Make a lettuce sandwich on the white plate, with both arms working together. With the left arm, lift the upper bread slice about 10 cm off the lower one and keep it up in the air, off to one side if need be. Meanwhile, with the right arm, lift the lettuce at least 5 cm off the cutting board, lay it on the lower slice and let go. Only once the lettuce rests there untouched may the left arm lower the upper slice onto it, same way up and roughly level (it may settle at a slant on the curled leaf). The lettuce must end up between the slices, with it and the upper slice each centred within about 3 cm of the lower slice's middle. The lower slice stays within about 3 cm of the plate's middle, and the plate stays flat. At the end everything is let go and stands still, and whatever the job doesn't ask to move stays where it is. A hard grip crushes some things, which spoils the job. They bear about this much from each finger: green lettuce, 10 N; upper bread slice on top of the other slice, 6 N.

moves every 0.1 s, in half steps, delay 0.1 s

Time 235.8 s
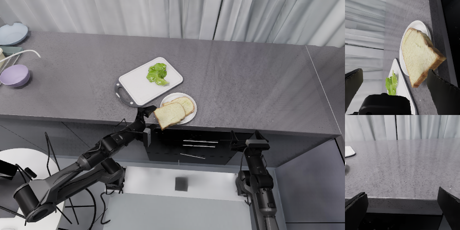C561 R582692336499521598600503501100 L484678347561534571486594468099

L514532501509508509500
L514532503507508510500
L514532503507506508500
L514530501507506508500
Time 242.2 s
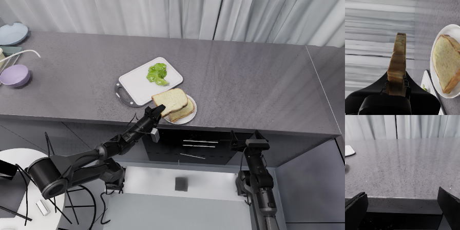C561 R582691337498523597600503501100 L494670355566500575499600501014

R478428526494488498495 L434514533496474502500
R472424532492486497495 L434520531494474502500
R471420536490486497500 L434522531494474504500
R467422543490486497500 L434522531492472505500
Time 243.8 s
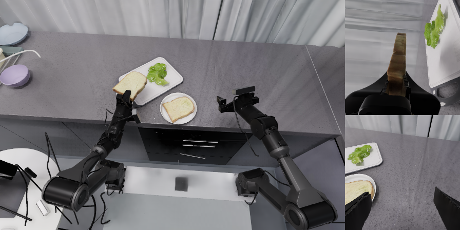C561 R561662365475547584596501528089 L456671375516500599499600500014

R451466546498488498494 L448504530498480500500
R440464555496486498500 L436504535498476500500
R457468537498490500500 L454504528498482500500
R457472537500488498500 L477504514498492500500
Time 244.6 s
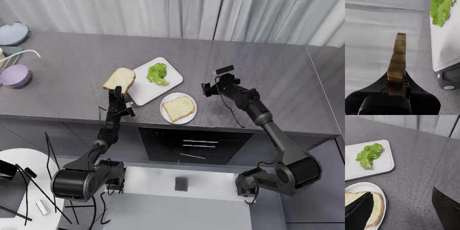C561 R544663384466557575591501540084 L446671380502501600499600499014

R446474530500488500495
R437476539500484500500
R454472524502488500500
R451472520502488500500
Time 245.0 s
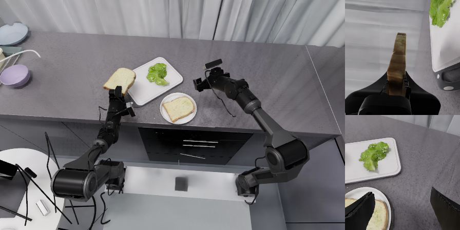C561 R536666391463561570589502545080 L446671381503501600499600499014

R446472522502486502500
R436476531502486502500
R453470516504488502500
R451470512504488502495
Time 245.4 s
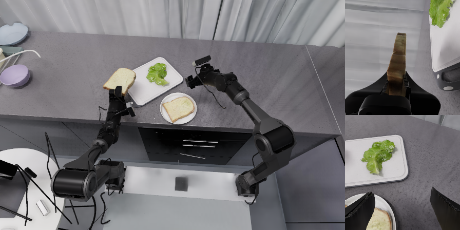C561 R526672398460565565586502551080 L446671381503501600499600499014

R445470512504486502495
R435474519502484502500
R452466508504488504500
R450466504504488504500
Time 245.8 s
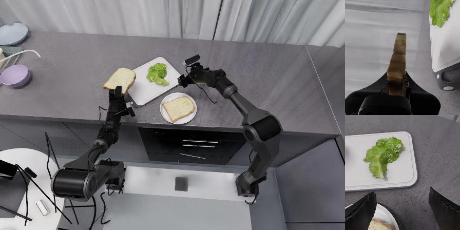C561 R519677403458568560583502555075 L446671381503501600499600499014

R444466504504486504500
R438468509504486504500
R454460499504488506500
R460454495506488506495
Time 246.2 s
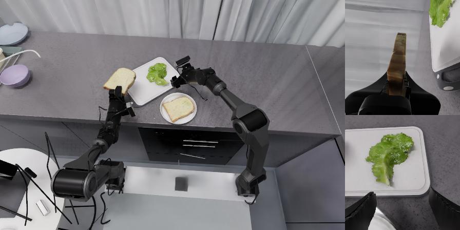C561 R510685407456571555580503560075 L446671381503501600499600499014

R463446493508490505495
R467442492509490507500
R473438490509492507500
R477432488509492507500
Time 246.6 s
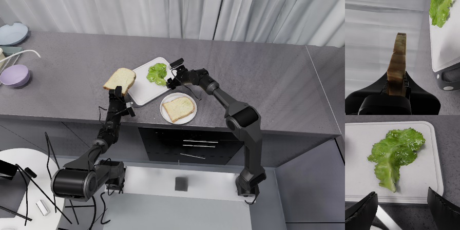C561 R504691409455573552578504563071 L446671381503501600499600499014

R479426488509492507500
R483424487509492507500
R483422487509494507500
R483422487511494507500
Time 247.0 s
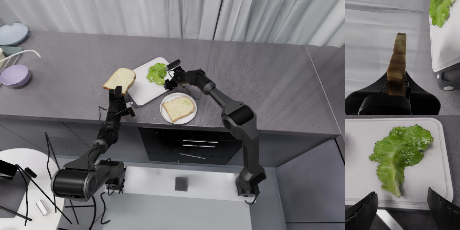C561 R501694409454574549576504565071 L446671381503501600499600499014

R483422487511494507500
R489418487511496509500
R495412484511496509500
R497408484511496509500
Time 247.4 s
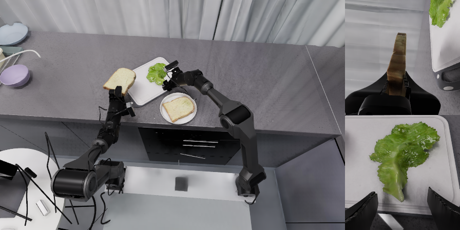C561 R499696410454574548575504566071 L446671381503501600499600499013

R497406484511496509500
R497406484511496509500
R499406484511496509500
R499412486511498509500
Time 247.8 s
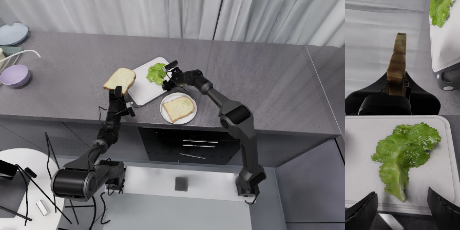C561 R499695409453574548575505566071 L446671381503501600499600499013

R499424490511498507500
R500448494508500505500
R502476496
R502494498
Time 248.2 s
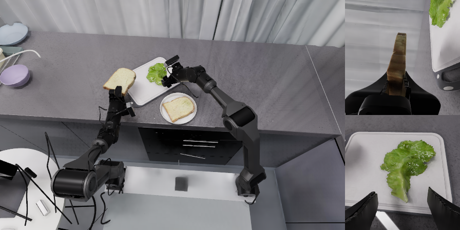C561 R499685408450570551574504567071 L446671381503501600499600499013

hold
R500506500
R500506500
R500506502
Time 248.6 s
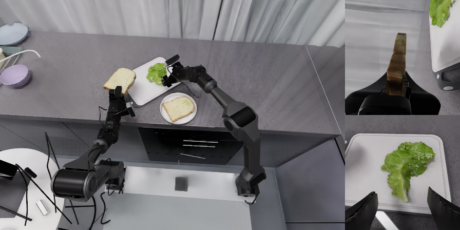C561 R499684408450570551574504567071 L446671381503501600499600499013

R500504502
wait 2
R483514515
R464526531
R451538540
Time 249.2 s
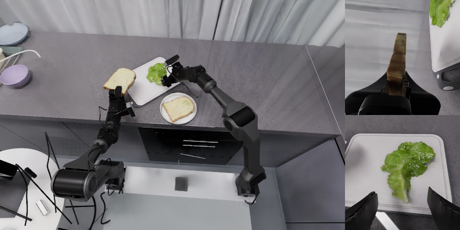C561 R497685409450570551574504567071 L446671381503501600499600499013

R451548540
R466552527
R479548518
R491542509
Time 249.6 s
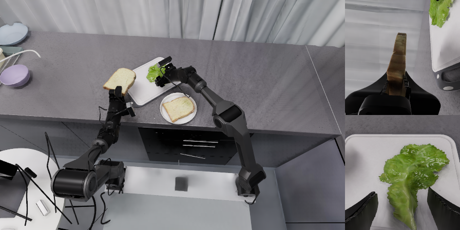C561 R490693414450571550575505566071 L446671381503501600499600499013

R497532510
R499526508
R498524506
R498518504
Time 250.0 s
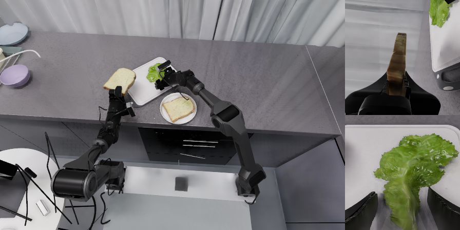C561 R489700414451571551575504566071 L446671381503501600499600499013

R496512504
R498506504
R498506502
R498506502500498500495
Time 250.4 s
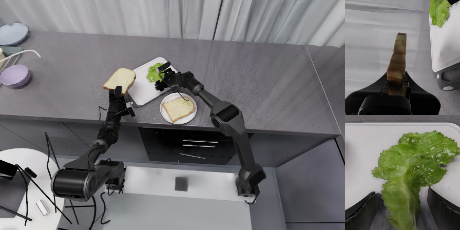C561 R489701415451570551575504566071 L446671381503501600499600499013

R498506500500498500495
R500506500500498500495
R500506502500498500495
R500506502500498500495
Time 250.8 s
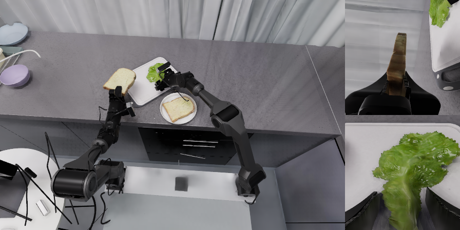C561 R489701415450570551574504567063 L446671381503501600499600499013

R502506502500500500495
R504504502500500500495
R504504502498500498495
R504504502498500498495
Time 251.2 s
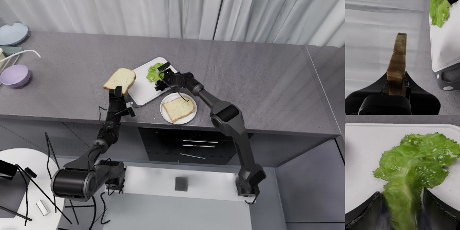C561 R489701415449569551574504568057 L446671381503501600499600499013

R502504500498500498495
R502504498498500498495
R502504498498500498495
R502504498498500498495
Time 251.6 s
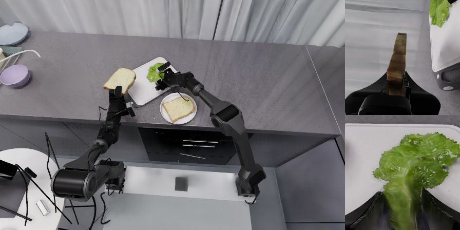C561 R489701415449569551574504568054 L446671381503501600499600499013

R502504498498500498509
R502488498
R502472498
R504446494
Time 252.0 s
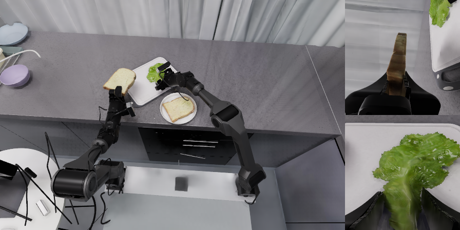C561 R489701415450571550574505567054 L446671381503501600499600499013

R508422493
R509400491506500504500
R511382489508502503500
R522386470510504505500
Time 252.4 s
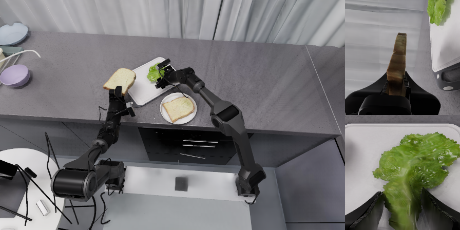C561 R490695413451574547574506567054 L446671381503501600499600499013

R532398451510506505500
R525424456510504505500
R522450450510504505500
R526470442510506505500
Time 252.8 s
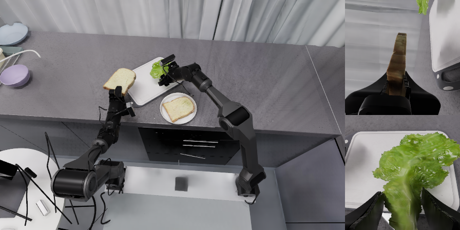C561 R495684406453574549576506565054 L446671381503501600499600499013

R525480438510506505500
R525480438513508507500
R527482436513508507500
R526486440511506507500
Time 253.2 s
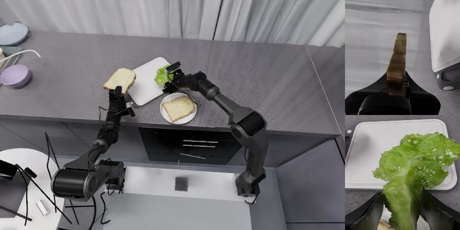C561 R501684395455574551578505562054 L446671381503501600499600499013

R528488440510506505500
R527492436510506505500
R526496442510506503500
R526498440510504503500
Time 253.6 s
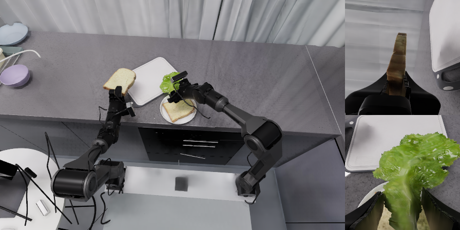C561 R509684381458573554582505557054 L446671381503501600499600499013

R526500440510502503500
R522502444510502503500
R509500465508500503500
R506500473508500503500
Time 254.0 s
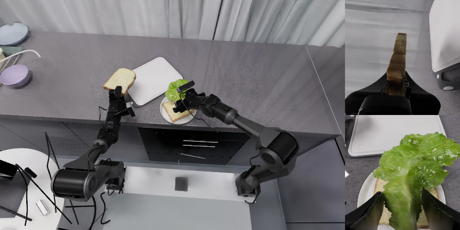C561 R514685371459572556584505554054 L446671381503501600499600499013

R502502476508498501500
R504506476508498501500
R500506478506496500500
R497506484506496500500
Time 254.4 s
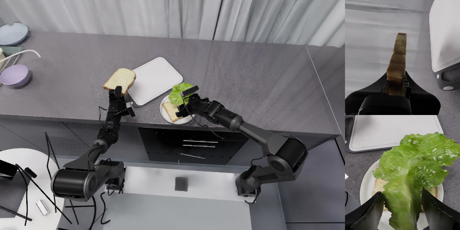C561 R517685366460571558585506552054 L446671381503501600499600499013

R495504488506494500500
R495508488506494500500
R495508488506494500500
R493508488506494498500
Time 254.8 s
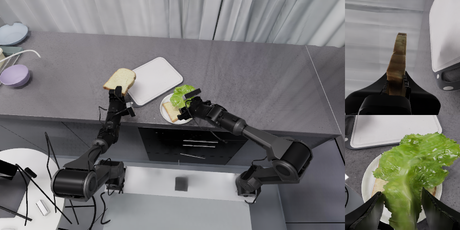C561 R519685363460571558586506552054 L446671381503501600499600499013

R491506493506496500500
R490506499506494498500
R488508501504494498500
R486508503506492498500
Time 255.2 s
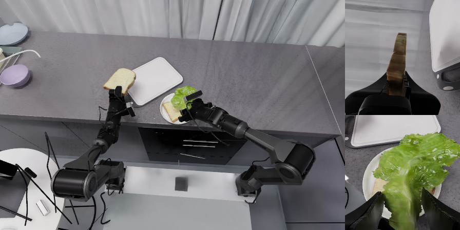C561 R520685362460570559586506551054 L446671381503501600499600499013

R488508503506494498500
R486508503504494498500
R488506505504494498500
R492506505
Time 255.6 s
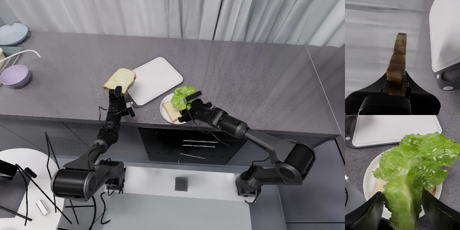C561 R519685362460569560585505552054 L446671381503501600499600499013

R494508502
R496506502
R498504500
hold
